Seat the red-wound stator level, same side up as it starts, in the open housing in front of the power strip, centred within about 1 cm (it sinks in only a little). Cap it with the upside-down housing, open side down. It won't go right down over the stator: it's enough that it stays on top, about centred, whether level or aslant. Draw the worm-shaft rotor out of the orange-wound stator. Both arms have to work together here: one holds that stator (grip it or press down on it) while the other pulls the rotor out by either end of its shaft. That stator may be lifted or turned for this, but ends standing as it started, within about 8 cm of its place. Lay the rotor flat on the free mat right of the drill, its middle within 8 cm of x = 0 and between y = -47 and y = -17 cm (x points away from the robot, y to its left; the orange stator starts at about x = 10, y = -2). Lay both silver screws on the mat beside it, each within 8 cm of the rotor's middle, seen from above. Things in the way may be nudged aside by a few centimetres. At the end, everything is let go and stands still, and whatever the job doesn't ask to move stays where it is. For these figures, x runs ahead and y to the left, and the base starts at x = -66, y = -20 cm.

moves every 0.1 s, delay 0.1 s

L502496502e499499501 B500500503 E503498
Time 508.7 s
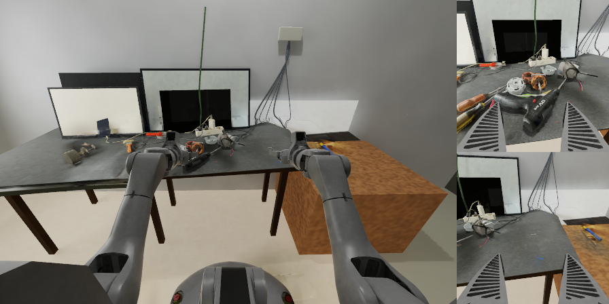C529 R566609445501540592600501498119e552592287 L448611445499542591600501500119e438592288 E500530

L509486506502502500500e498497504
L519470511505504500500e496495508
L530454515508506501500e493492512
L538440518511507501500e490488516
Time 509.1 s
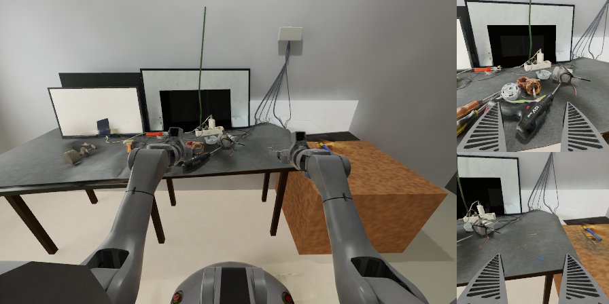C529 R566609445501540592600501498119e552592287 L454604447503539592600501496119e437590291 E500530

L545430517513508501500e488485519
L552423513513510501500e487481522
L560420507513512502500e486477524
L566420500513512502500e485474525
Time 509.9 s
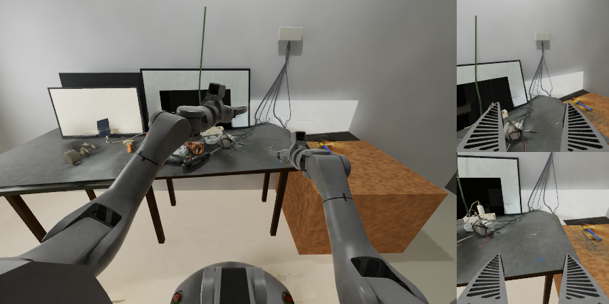C529 R566609445501540592600501498119e552592287 L509551447537510592592509462119e426572308 E500530

L555474469504512504500e481461519
L544490469501510505500e481459516
L533504470498508505500e480459513
L519518472495506505500e480458510
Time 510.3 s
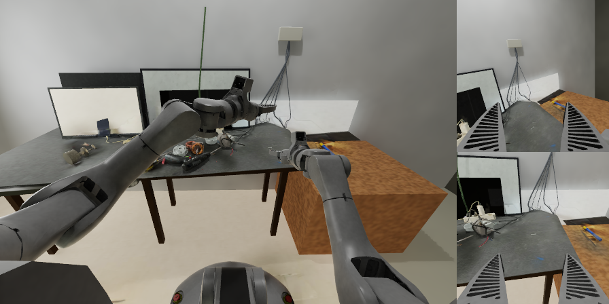C529 R566609445501540592600501498119e552592287 L534548432552512584583514446119e419557315 E500530

L504529476492504506500e479459506
L489537481490500507500e480460503
L475543484488497507500e480461500
L462546486487494506500e479462496
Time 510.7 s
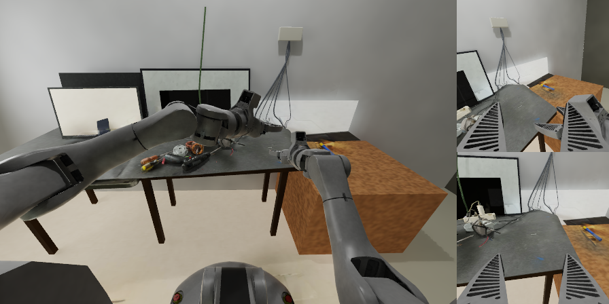C529 R566609445501540592600501498119e552592287 L536566420555530578579512440119e412542317 E500530

L449547489486491506500e479464493
L441546489485489506500e480467491
L435544488485487506500e481470489
L432541486485486505500e482473487
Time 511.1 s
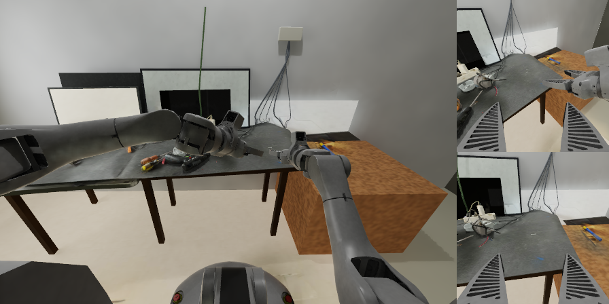C529 R566609445501540592600501498119e552592287 L516590412542553574585506448119e404529315 E500530

L431536483486485504500e482476486
L432532481487484504500e484479485
L437528479487485503500e485482485
L444523478488486502500e487485486
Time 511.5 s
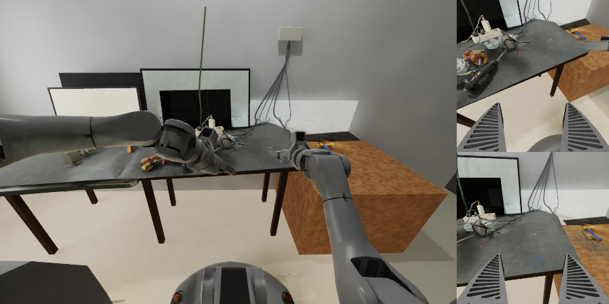C529 R566609445501540592600501498119e552592287 L489609403523571566594502466119e398520310 E500530

L450519479490487502500e489487487
L459515480491489501500e491490489
L469510483493491501500e492492490
L477507487495493501500e495495493
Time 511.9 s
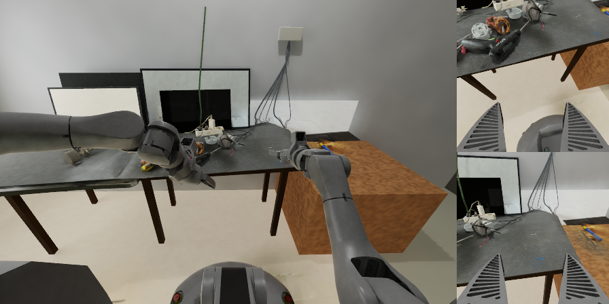C529 R566609445501540592600501498119e552592287 L470618393510581557598500482119e394516305 E500530

L488503492497496500500e497497496
L495500498e498498498
hold
hold
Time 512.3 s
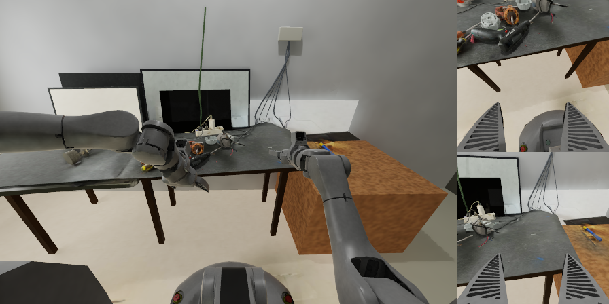C529 R566609445501540592600501498119e552592287 L466620390507584554599500487119e393515304 E500530

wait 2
B505500500
B510501500
B515502500
B519502500
B521503500
B521503500
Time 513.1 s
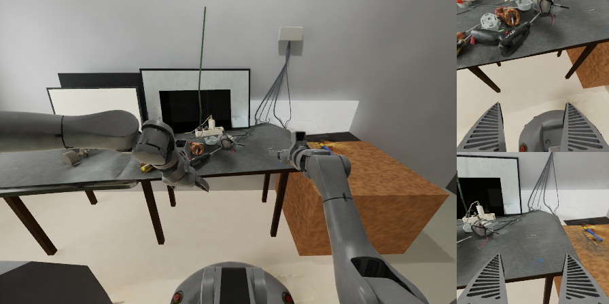C529 R566607443502540592600501498119e551590285 L465618389507584554599500487119e392513303 E500530

B521503500
B521504500
B521504500
B522504500
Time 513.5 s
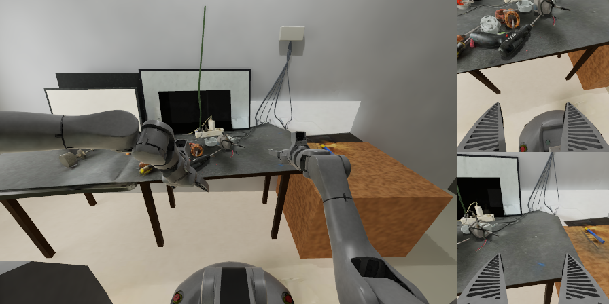C529 R565606444500540592600501499119e553590286 L465617388507584554599500488119e393512301 E500530

B522504500
B522504500
B522504500
B522504500
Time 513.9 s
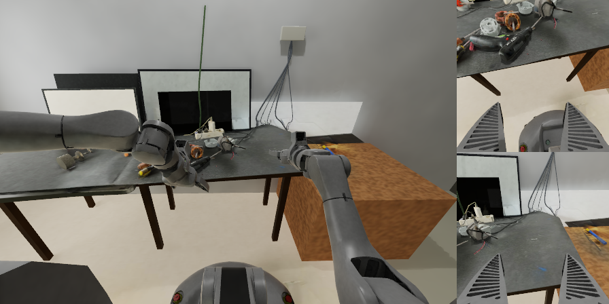C529 R566605444501540592600501498119e552589286 L465616390507584554599500487119e392511303 E500530

B522504500
B522504500
B521504500
B521504500
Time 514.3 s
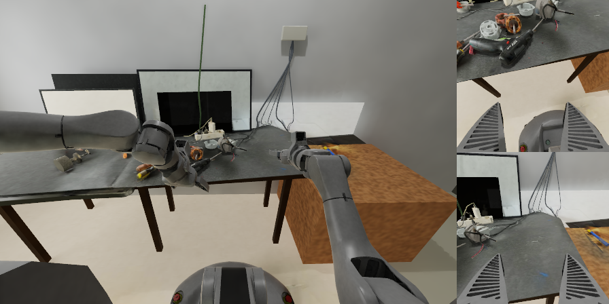C529 R570605441502540592600501498119e555588283 L469616387507584554599500487119e396511300 E500530

B521504500
B521504500
B522504500
B522504500
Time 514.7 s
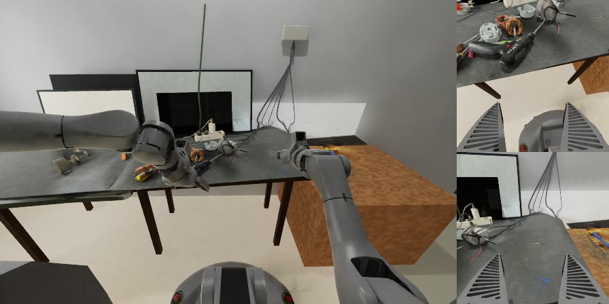C529 R567606443501540592600501498119e552589285 L466617389507584554599500487119e393512302 E500530

B522504500
B522504500
B522503500
B522503500
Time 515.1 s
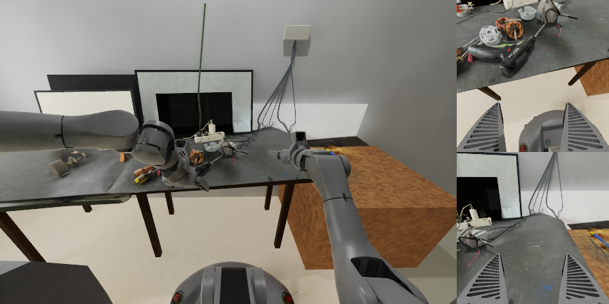C529 R565607444502540592600501498119e551590286 L464617389507584554599500487119e391513302 E500530

B522504500
B521504500
B521504500
B521504500
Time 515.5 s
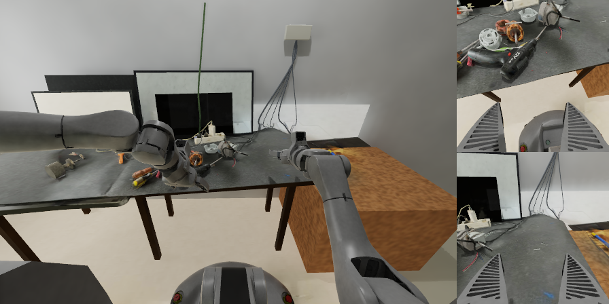C529 R568607442501540592600501499119e555590284 L467618387507584554599500488119e395513300 E500530

B521504500
B522504500
B522504500
B522504500
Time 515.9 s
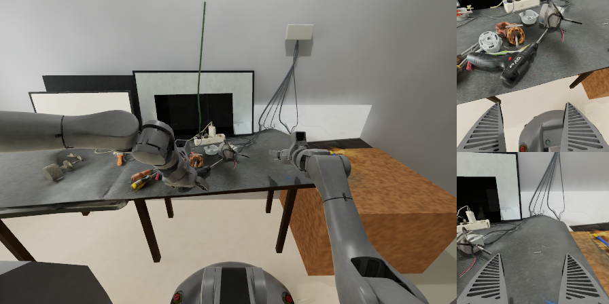C529 R568605444500540592600501499119e555588286 L467616389507584554599500488119e395511301 E500530

B522504500
B522504500
B522504500
B521504500
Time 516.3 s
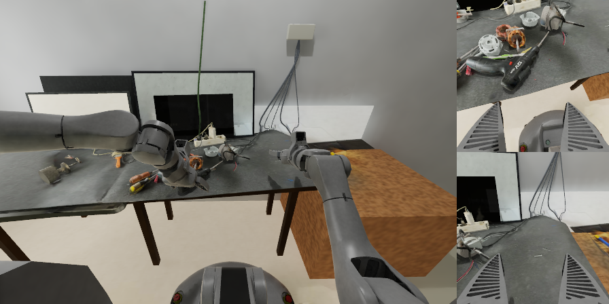C529 R566605446502540592600501497119e550588288 L464616392508584554599500486119e391511306 E500530

B521504500
B521504500
B522504500
B522504500
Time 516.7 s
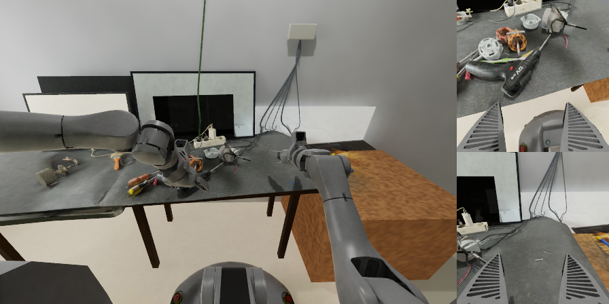C529 R565608443500540592600501499119e553592285 L465619388507584554599500488119e393515300 E500530

B522504500
B522504500
B522504500
B522504500
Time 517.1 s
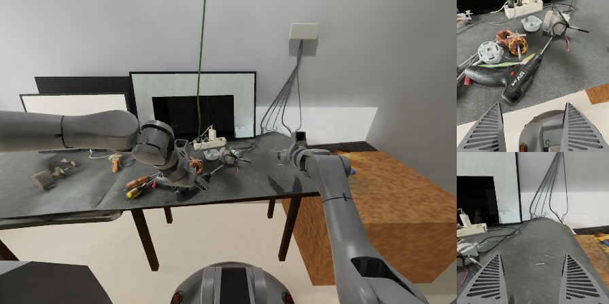C529 R568605444502540592600501498119e553589286 L467616390507584554599500487119e393512303 E500530

B521504500
B521504500
B521504500
B521503500
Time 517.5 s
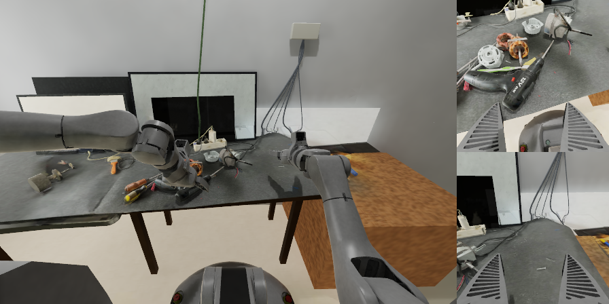C529 R565604443501540592600501499119e552587285 L465615388507584554599500488119e392510300 E500530

B522503500
B522504500
B522504500
B522504500
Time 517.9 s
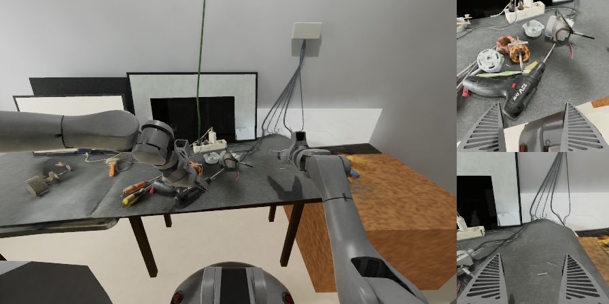C530 R566607441501540592600501498119e552591283 L465618387507584554599500487119e392513300 E500530

B522504500
B522504500
B522504500
B521504500
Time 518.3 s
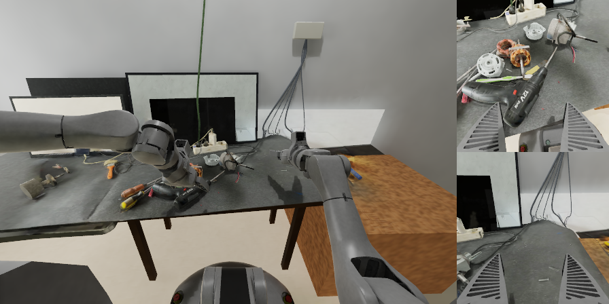C529 R567611445501540592600501499119e553594287 L466622390507584554599500488119e394517303 E500530

B521504500
B521504500
B521504500
B522504500
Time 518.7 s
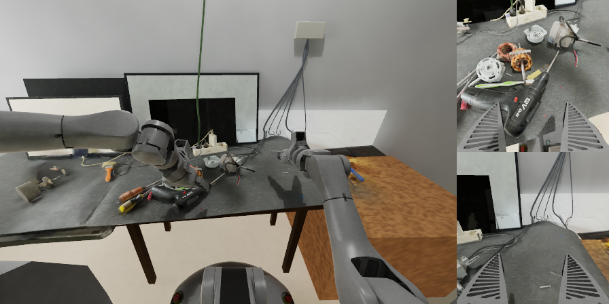C529 R565607443501540592600501498119e550590286 L464618389507584554599500487119e390513302 E500530

B522504501
B522504500
B522504500
B522504500
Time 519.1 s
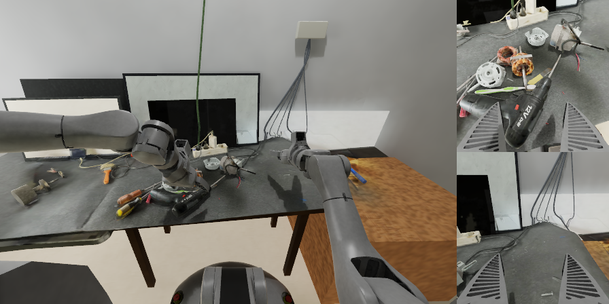C529 R566609441501540592600501498119e552592283 L465620386507584554599500488119e392515299 E500530

B522504500
B521504500
B521504500
B521504500
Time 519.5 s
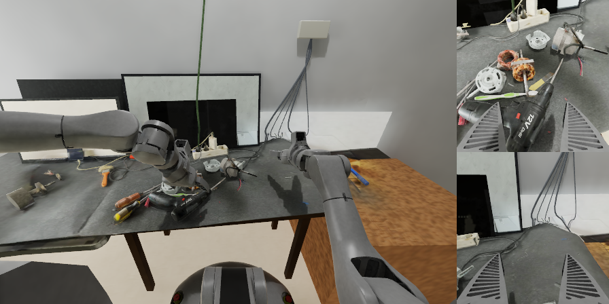C529 R567607445501540592600501498119e552590288 L466618391507584554599500487119e393513304 E500530

B521504500
B522504500
B522504500
B522503500
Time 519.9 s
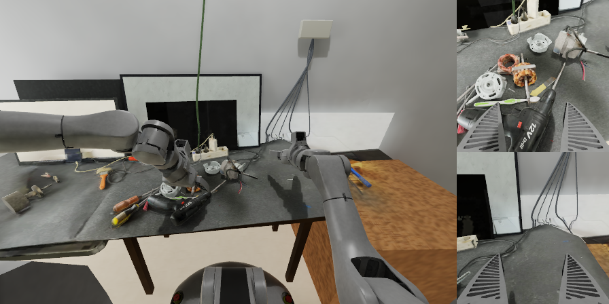C529 R565607443502540592600501497119e549591285 L464618389508584554599500486119e390513303 E500530

B522503500
B522504500
B522504500
B522504500
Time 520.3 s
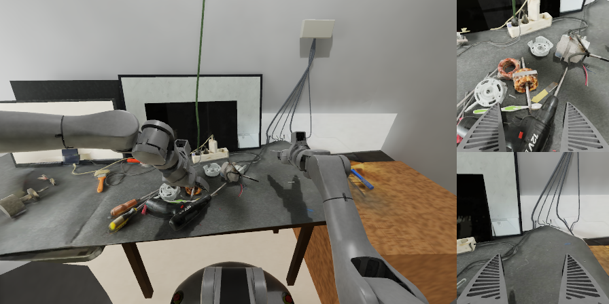C530 R566609442501540592600501498119e552593284 L465620387507584554599500488119e392515300 E500530

B521504500
B521504500
B521504500
B521504500
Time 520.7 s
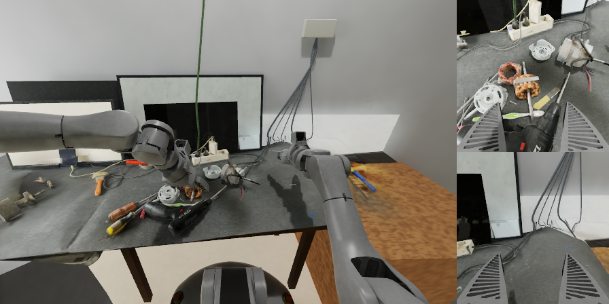C529 R565606442502540592600501497119e550589284 L464617388508584554599500487119e390512302 E500530

B522504500
B522504500
B522504500
B522504500
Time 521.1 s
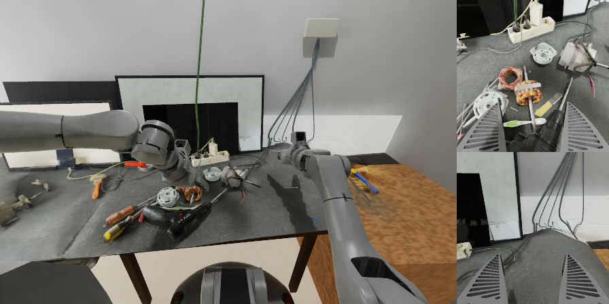C529 R567607440502540592600501498119e552590282 L466618386507584554599500487119e392513299 E500530

B522504500
B517503500
B512503500
B507502500
